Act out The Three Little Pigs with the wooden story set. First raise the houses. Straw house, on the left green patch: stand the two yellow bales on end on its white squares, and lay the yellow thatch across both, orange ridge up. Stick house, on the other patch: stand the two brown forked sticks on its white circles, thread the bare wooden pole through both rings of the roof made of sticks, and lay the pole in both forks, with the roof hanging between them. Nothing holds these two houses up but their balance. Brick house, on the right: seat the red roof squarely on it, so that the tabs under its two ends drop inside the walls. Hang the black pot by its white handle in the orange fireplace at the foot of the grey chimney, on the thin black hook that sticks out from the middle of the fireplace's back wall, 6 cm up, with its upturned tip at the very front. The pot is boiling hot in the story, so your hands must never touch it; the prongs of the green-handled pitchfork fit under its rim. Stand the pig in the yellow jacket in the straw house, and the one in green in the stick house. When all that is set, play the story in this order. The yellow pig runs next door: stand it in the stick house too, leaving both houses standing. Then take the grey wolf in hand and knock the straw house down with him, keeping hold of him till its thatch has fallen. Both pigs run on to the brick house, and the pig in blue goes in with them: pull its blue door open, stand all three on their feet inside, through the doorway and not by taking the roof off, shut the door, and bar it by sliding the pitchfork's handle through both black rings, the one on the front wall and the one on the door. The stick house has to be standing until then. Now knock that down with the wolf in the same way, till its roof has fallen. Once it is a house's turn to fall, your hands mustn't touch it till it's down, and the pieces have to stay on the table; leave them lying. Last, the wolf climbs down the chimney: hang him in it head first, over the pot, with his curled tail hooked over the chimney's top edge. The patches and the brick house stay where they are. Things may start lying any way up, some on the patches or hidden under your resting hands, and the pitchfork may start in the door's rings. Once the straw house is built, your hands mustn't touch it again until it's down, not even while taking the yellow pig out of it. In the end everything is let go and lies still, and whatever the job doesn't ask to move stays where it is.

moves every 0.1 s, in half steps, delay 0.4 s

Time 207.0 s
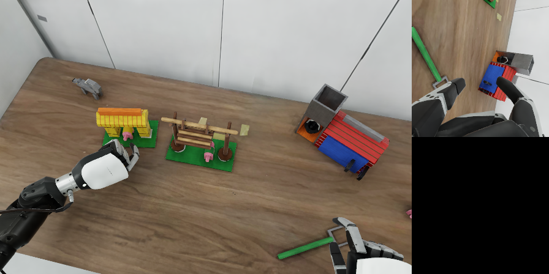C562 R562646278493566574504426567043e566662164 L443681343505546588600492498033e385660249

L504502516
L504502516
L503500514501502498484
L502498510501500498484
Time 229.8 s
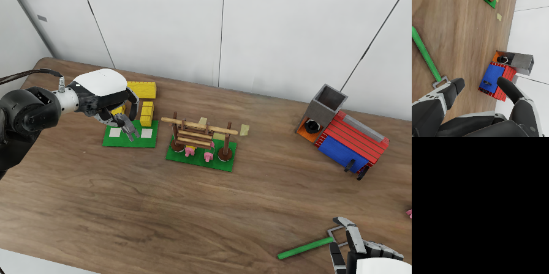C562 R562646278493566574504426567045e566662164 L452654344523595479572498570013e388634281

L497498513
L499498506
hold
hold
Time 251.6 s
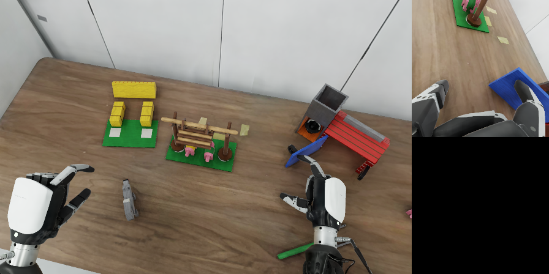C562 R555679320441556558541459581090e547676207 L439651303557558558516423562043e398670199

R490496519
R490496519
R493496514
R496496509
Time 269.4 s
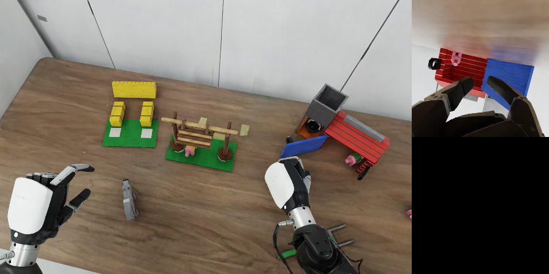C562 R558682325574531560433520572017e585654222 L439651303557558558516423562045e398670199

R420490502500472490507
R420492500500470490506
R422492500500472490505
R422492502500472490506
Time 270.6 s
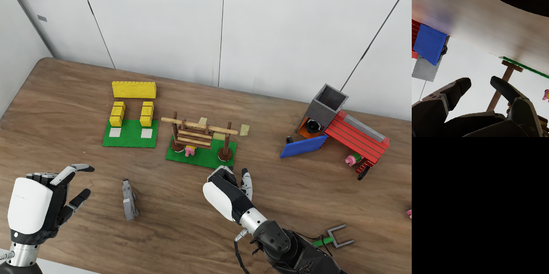C562 R513681322537521590411537528027e581648240 L439651303557558558516423562045e398670199

R426494507502480491505
R439494504501484496500
R446498506497490497500e471480542
R453502511495496497500e467478545
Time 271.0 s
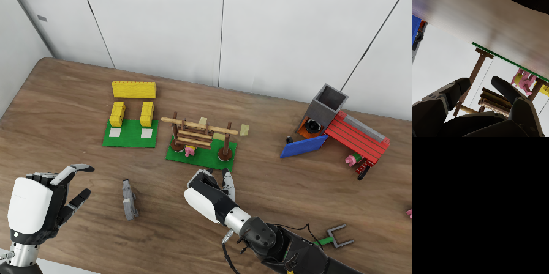C562 R502681322527520594411542517029e577646247 L439651303557558558516423562045e398670199

R457498516
R458494514500498498500
R465498508e472482531
R475500508e479476532
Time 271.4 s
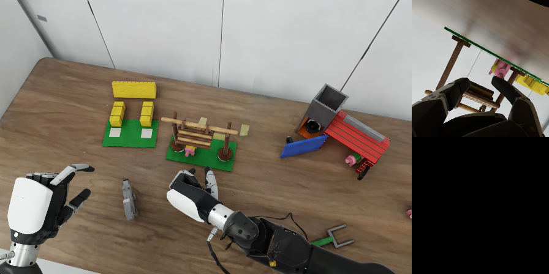C562 R494682322523521595411544511029e572644253 L439651303557558558516423562045e398670199

R479498509500498498500
R484498512498504499500
R489500513496510501500
R489504513494512501500
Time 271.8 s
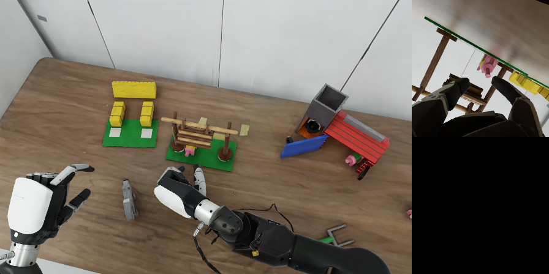C562 R487682324522522595411544510029e566642258 L439651303557558558516423562045e398670199

R489504513495512503500e474488520
R494502508496508501500e484482520
R496496507
R499496504
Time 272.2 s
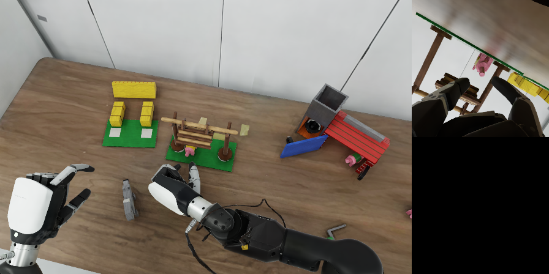C562 R484682326526524593411544514029e563641261 L439651303557558558516423562045e398670199

hold
hold
hold
R506502519
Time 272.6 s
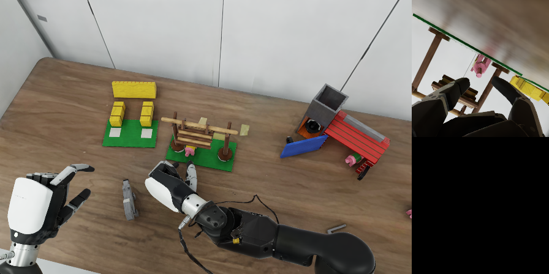C562 R484682327530526592412544516029e560639263 L439651303557558558516423562045e398670199

R509504531500498502500
R509504529
R507504523
R507502521
R505502519500498500500e496484511
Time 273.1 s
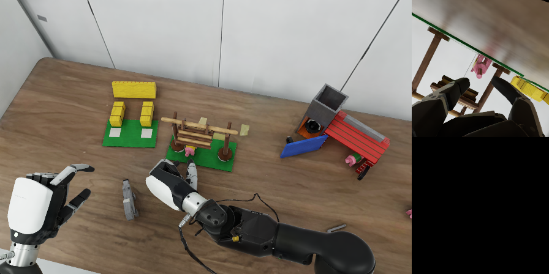C562 R484683329529526592412544516029e560639264 L439651303557558558516423562045e398670199

R502500518e496484511
R502500516
R500502508
R497500507500496500481
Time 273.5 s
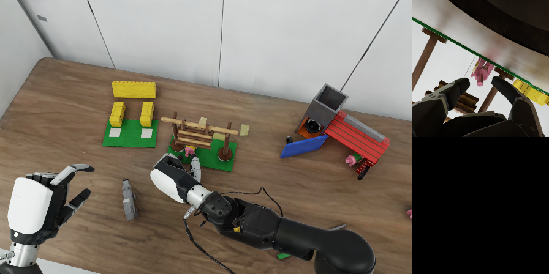C562 R486684334529526592411544516030e560638265 L439651303557558558516423562045e398670199

R496498507498496500481
R496498507500498500491
R497498503
R496498501500498500486
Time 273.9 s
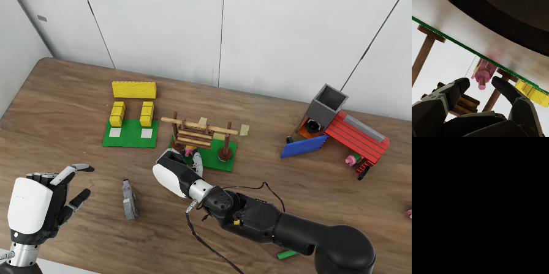C562 R487684336529526592411544515027e559636266 L439651303557558558516423562045e398670199

R496498501498498500486
hold
hold
hold
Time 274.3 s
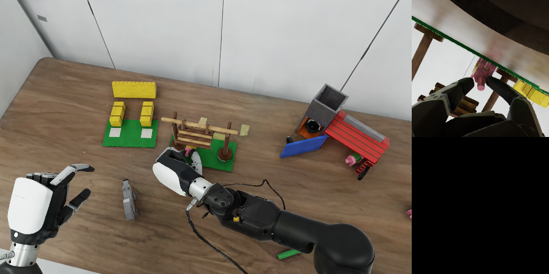C562 R487684337528526592412544515008e559636266 L439651303557558558516423562045e398670199

hold
hold
hold
hold
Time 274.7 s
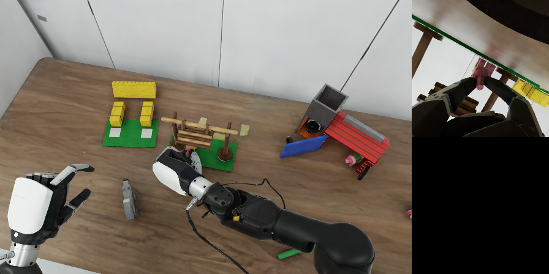C562 R486684337528526592411544514008e559635267 L439651303557558558516423562045e398670199

R496494484
R493490469
R487490454
R485496444
R490502441
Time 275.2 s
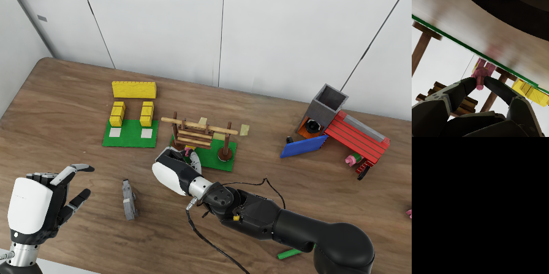C562 R486684336528527592411544514008e559635267 L439651303557558558516423562045e398670199

R490504439
R499502453503492497497
R506498466507482496497
R536494469511474495497e561468490
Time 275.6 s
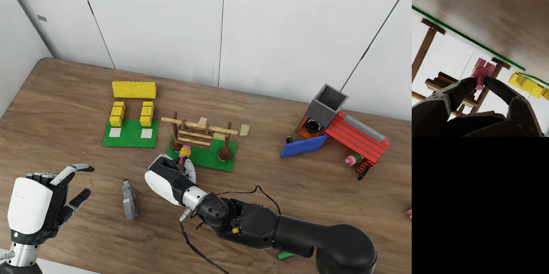C562 R482681327527527593411543514008e561636266 L439651303557558558516423562045e398670199

R563488469516468496497e585458478
R583486477514480497497
R593490487510496500497
R588490490509500502497
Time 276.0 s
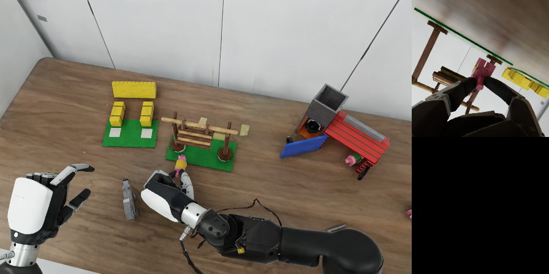C562 R482680319517523596410544505008e566635263 L439651303557558558516423562045e398670199

R561496490
R562502492500506502497
R570500494500508502497
R578498492501510504497
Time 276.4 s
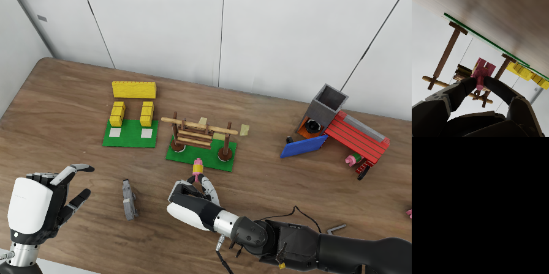C562 R496677316507514599410544500008e579630258 L439651303557558558516423562045e398670199

R565500497500510502497e539508454
R563502498500510502497e534512451
R569502498499514502497
R582504497499516502497
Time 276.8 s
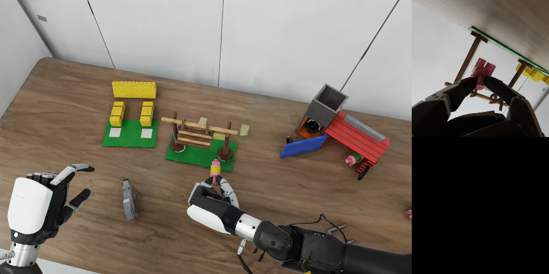C562 R508676315511514598410542504008e587628252 L439651303557558558516423562045e398670199

R564502500500512502497
R564504500499512502497e525508455
R572504500497514503497e526510451
R582506501497518503497
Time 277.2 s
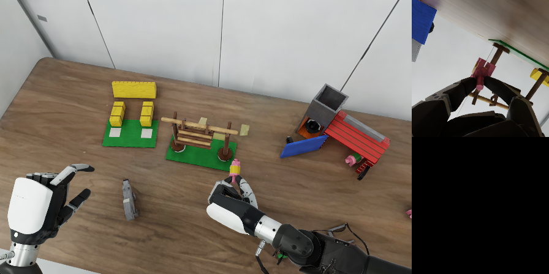C562 R521676315519513597410541512008e594628243 L439651303557558558516423562045e398670199

R566508499498514500497
R564506500498514500497
R570504502499514502497
R581504504499516502497e518508455
